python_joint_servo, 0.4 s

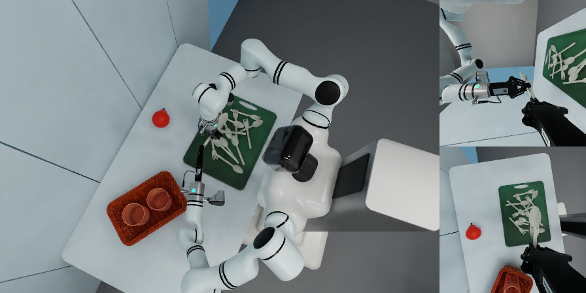R joints 77 92 -117 -84 -104 -106 -8, 308 -73 261, 0 0 -100, -98 20 0, 9. L joints -27 -88 154 70 -20 50 68, 323 -14 261, 31 -95 -6, 2 7 -100, 3. Camera 138 242 1312, 11 -26 -96, -92 -39 0
right.servo_j([1.341, 1.610, -2.036, -1.475, -1.818, -1.852, -0.146])
right.gripper.move(0.009)
left.servo_j([-0.479, -1.528, 2.696, 1.222, -0.346, 0.865, 1.194])
left.gripper.move(0.003)

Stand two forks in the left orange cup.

right.servo_j([1.348, 1.615, -2.038, -1.468, -1.822, -1.859, -0.144])
right.gripper.move(0.005)
left.servo_j([-0.479, -1.527, 2.695, 1.226, -0.346, 0.859, 1.194])
left.gripper.move(0.000)
